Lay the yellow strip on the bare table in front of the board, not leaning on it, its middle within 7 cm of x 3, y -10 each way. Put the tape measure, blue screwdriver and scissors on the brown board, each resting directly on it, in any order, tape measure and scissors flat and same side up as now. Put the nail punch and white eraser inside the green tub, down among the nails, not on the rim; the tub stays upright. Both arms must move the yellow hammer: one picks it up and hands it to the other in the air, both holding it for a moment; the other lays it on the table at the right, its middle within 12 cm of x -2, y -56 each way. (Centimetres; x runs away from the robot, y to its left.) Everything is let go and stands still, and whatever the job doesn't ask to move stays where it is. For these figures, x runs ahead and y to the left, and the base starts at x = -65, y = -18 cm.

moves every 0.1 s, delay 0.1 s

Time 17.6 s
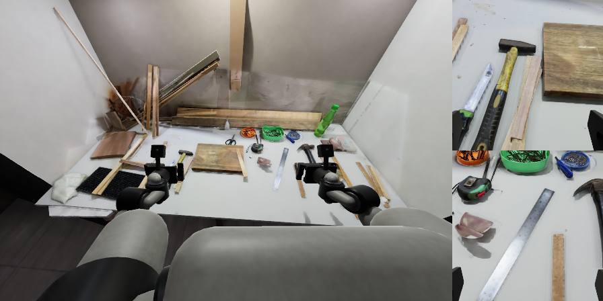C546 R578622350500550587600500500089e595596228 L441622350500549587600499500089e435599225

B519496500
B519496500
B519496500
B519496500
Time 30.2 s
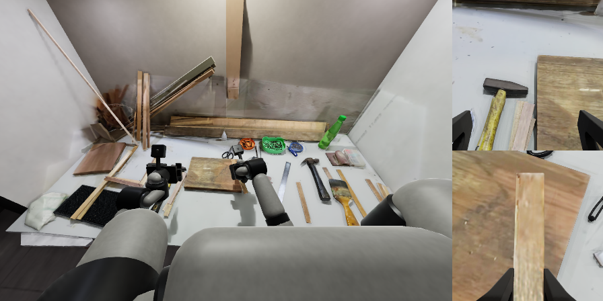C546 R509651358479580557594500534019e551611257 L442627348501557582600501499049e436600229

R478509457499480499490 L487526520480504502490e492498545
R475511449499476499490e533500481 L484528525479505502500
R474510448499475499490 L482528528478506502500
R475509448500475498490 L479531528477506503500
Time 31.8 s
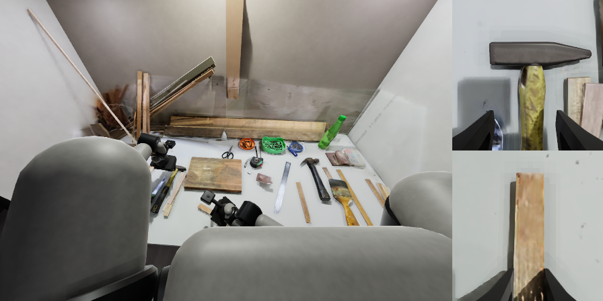C546 R484668315448580528547500588019e574607253 L429657366504596527598501481043e431579278

hold
hold
hold
hold
hold
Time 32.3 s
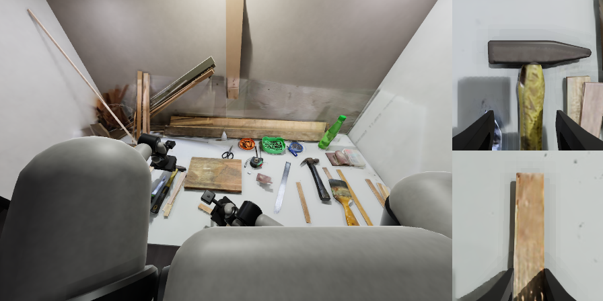C546 R485668315448581528547499588019e574607252 L429657366505596526598500482043e431579278

hold
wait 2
R500499500500500500519 L501504498
R500499499500500500519 L503509496500501500500
R500489500500501500514 L502513497
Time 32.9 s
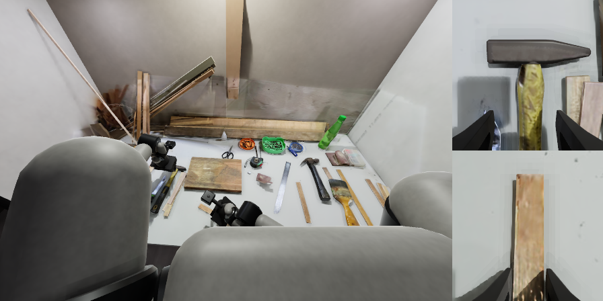C546 R485668315448581528547500588035e574607252 L429658365505596526598500482043e431580278

R500480500 L500516498
R500462501 L502515500
R502451500 L502514501
R508458507496501510522 L502513502
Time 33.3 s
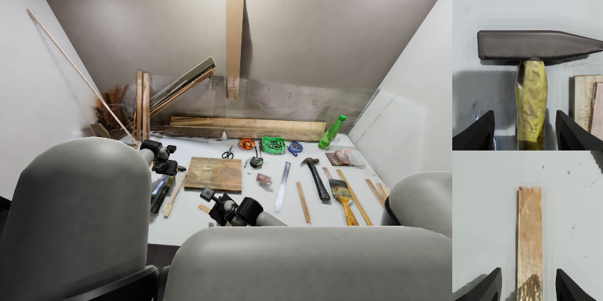C546 R485656315449581528548500588036e576607252 L429665364505597525598500482043e433581279

R513471510491502519522 L502512501
R522483511489504522513 L502505502
R517486503487503523500 L502499503
R515484504487503524500 L501498503
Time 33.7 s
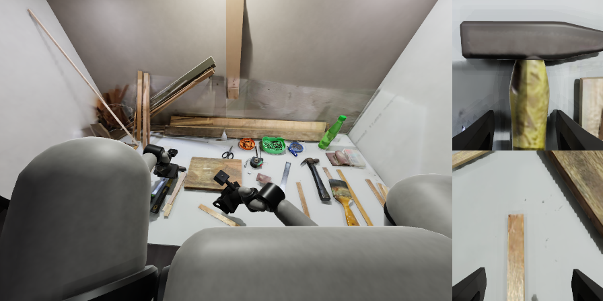C546 R493646322425563521548530583058e582606248 L429669363505597525598500482043e434582279

R517482509488503524500 L500498503
R516481509488503524500e508498491 L501498503501501500460
R515482508488503524500e505498494 L501497503501501501460
R518484509488504524500 L500489502500501501472
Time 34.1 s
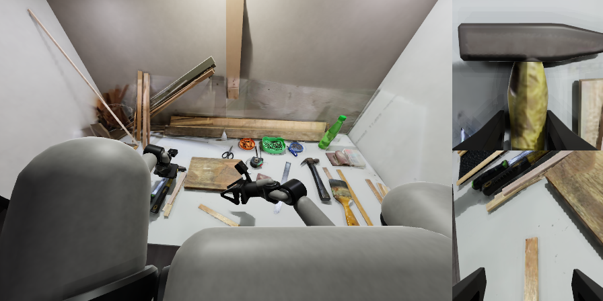C546 R499639327410540517538554575058e583607244 L430669364505597525598499481025e434582279

R519485510487504524500 L499482502500500501476
R515482511487504525500 L499469503501500500476
R515480513488504525500 L494460504502499501476
R515481512489503523500 L490464504
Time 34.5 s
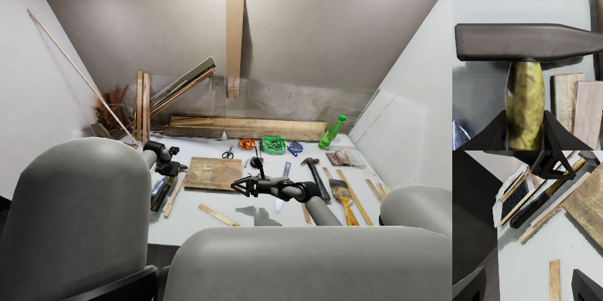C546 R508632333402507518517578560058e581608243 L432660364507597525598498480025e432581278

R515483511489503522500 L491472503
R511485509492503517500 L495484500
R508488507494502512500 L495490503
R503491503497500507500 L494494502
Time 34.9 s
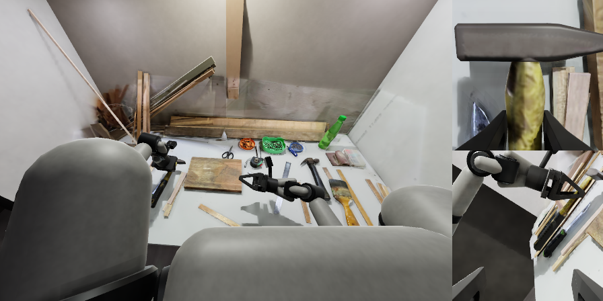C546 R512629335403489522502586551058e579609244 L431655364507597525598498480025e430580277

R501495502 L494495501
R499494501 L494495501
R499495501 L494494502
R499495501 L496494502
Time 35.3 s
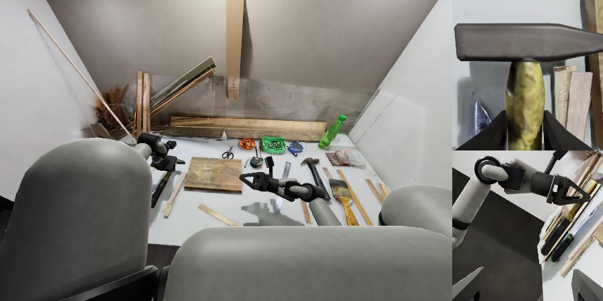C546 R513629336403488522501586550058e578610244 L430655364506597525598499481025e430580277

R499495501 L498495502
R499496500 L499496502
R499498500 L500497501
R499498500 L500497501
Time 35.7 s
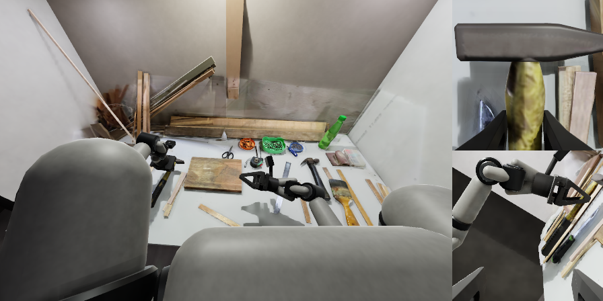C546 R513628336403487522500586551058e578610245 L430655364505597525598499481025e429579277

L500497501
hold
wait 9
R500499499 L505492499500501496490
L509486498501502492490
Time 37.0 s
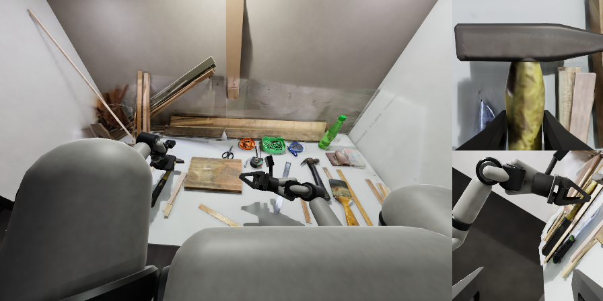C546 R513628336403487522500586551058e578610245 L431654364507597525598498481025e428579276

L516476497503503485490
L521473493503503480490
L528474489502504476490
L532476488502504475490
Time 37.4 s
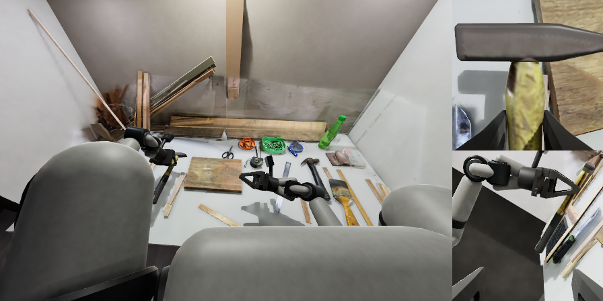C546 R513628336403487522500586551058e578610245 L440640363536588530592471475025e424578270

L540482486503505474490
L545486487504505474490
L549490486503505473490
L549491486503504473490
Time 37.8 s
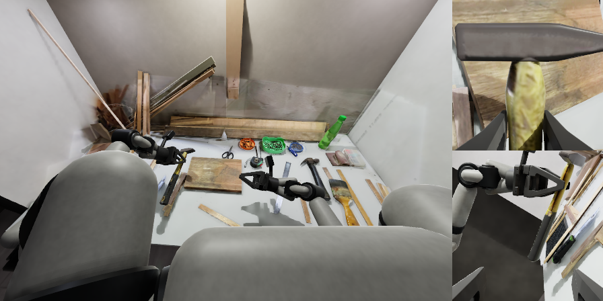C546 R513628336403487522500586551058e578610245 L455634359563572531578446469025e422580265

L549489488504504473490
L551487488504505472490
L552487488504505471490
L551485488504504472490
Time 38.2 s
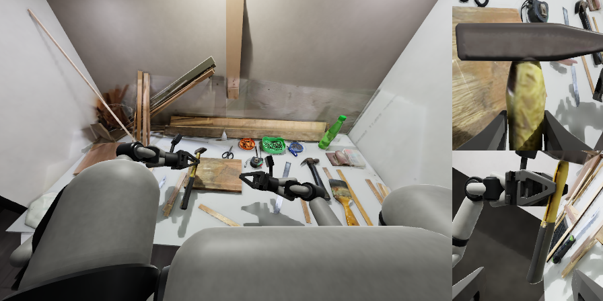C546 R513628336403487522500586551058e578610245 L473630355585544530553425461025e425587260

L552485487504505471490
L553485486504505471490
L549487487504504472490
L544488488503504474490
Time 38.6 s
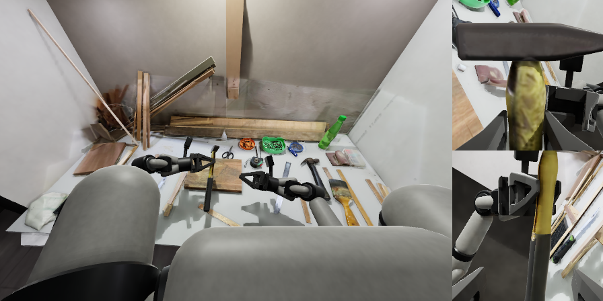C546 R513628336403487522500586551058e578610245 L494623351596505526517414452025e432595258

L534490491502503480490
L525492493502502485490
L514494496501501491490
L507497497500501495490
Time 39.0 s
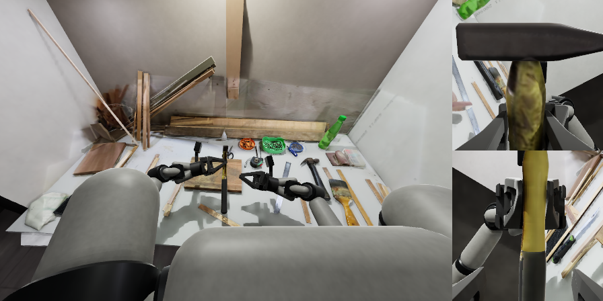C546 R513628336403487522500586551058e578610245 L500621349597490524504413450025e437598257

L505499497500501497490
L505499497
L505498497
L505497497500501497490
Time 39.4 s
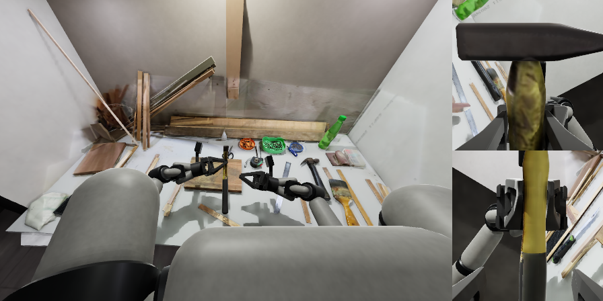C546 R513628336403487522500586551058e578610245 L501621349597489524503413450025e437599257

L503498498
L502499499
hold
hold
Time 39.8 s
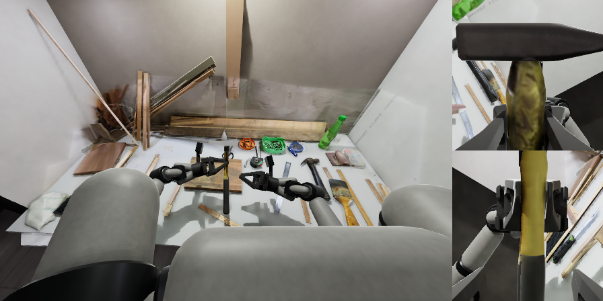C546 R513628336403487522500586551058e578610245 L502621349597488523501413450025e437599257

hold
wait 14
R494498502
R488497504
R479497506
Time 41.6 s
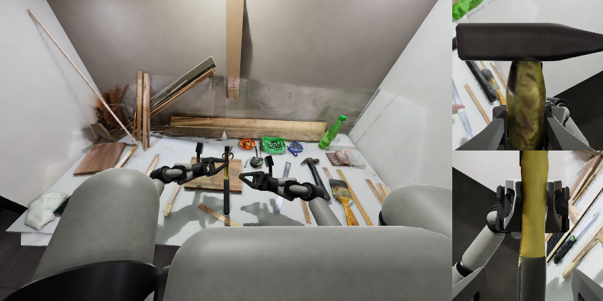C546 R510627336403486522499586550058e577610245 L502621349597488523501413450025e438599257

R475496508
R477497508
R481497508
R486499507
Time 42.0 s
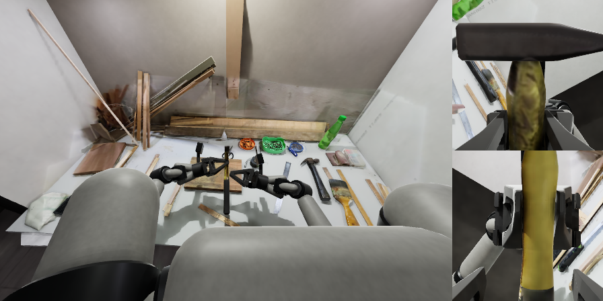C546 R500626338403486521498587550058e572611248 L502621349597488523501413450025e438599257

R487498505
R494499504
R498500503
R500501502500501499460
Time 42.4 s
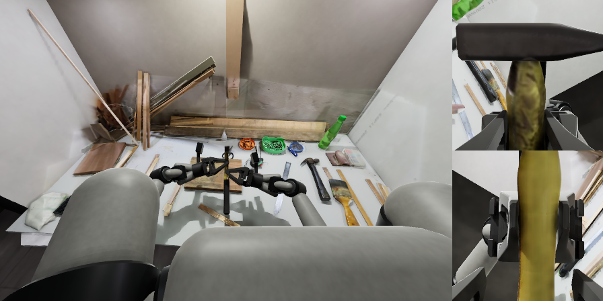C546 R498625339403485522498587550051e571611249 L502621349597488523501413450025e438599257

R500501502500501499460
R501501501500500499460
R500498500501500500476
R500498500501500500476
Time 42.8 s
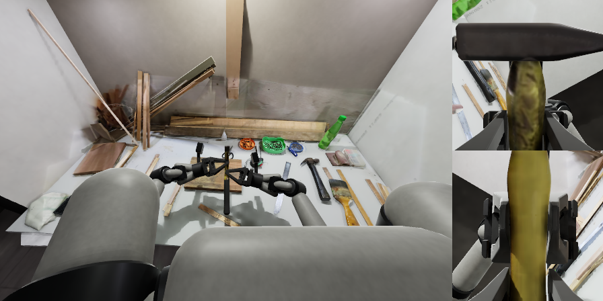C546 R498626340403487522500587550025e570611249 L502621348597487523500413450025e438599257

R500498500500500500476
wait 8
L500499500500500500532
L500499500500500500532
L499499500500500500527
R500497501 L499499500500500500507
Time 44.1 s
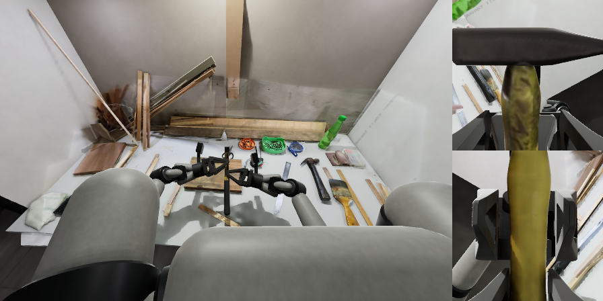C546 R498628339403488522501587549025e570611249 L502621348597487523500413450054e438599257

R500496501
R500497501
R500497501
R500496501 L490499497
R500496501 L481501495
R509498498 L464505495500499502500
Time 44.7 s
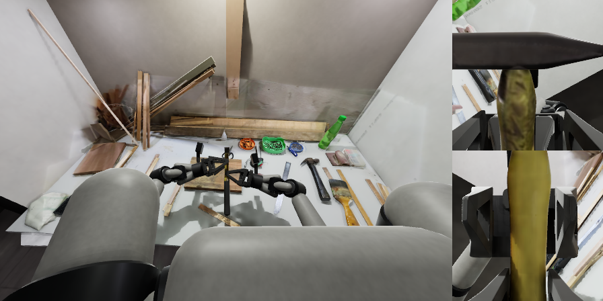C546 R498628339403488522501587549025e571611249 L499620348596487523500414449054e436598256

R518499496 L455509494500499504500
R532504491503497495490 L461514497499497514482
R538509486504495490490 L472514501499495524482
R543513482508492483490 L479512504500495528490
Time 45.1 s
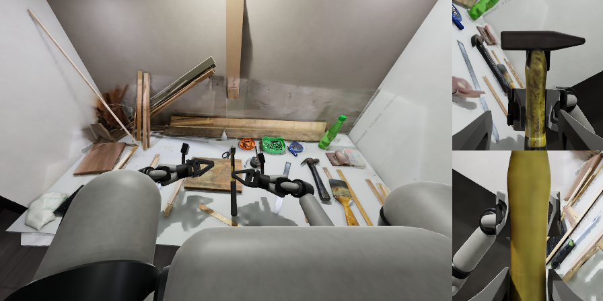C546 R510629336402495518505584554025e581608247 L484624349595508529522417449035e429593254

R545515480510489478490 L477513506500495528500
R545515480511488477490 L477516506500494528500
R544514483512489476490 L478515506500494528500
R542514482511488476490 L479514506499495527500
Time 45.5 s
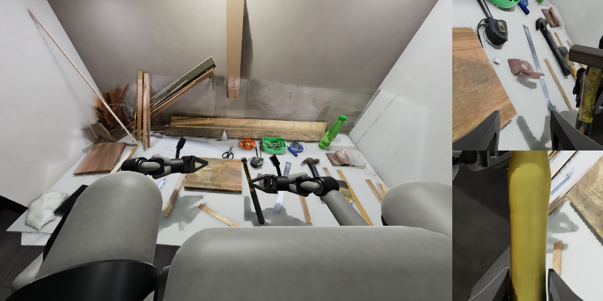C546 R528635329403524505521571568025e596599245 L476630352583543537556432453035e426590253

R542513481511488477490 L478513507500495528500
R543515482511488477490 L478511509501494528500
R543515481511489476490 L479509509501495528500
R542516479510489476490 L480512508499495527500
